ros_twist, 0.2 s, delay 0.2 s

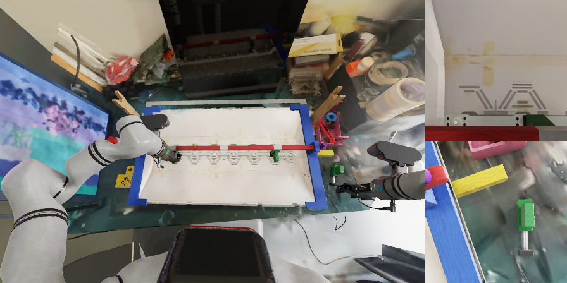R 197 -420 104, 0 0 -100, -32 -95 0, 40. L 320 197 68, 5 0 -100, 0 -100 0, 12. Camera 146 -4 750, 35 6 -94, 2 -100 -6

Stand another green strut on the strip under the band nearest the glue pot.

right_twist: {linear: {x: 0.000, y: 0.000, z: 0.000}, angular: {x: 0.00, y: 0.00, z: 0.00}}
right_gripper: {position: 0.040}
left_twist: {linear: {x: 0.002, y: 0.001, z: 0.046}, angular: {x: 0.04, y: 0.02, z: -0.01}}
left_gripper: {position: 0.000}
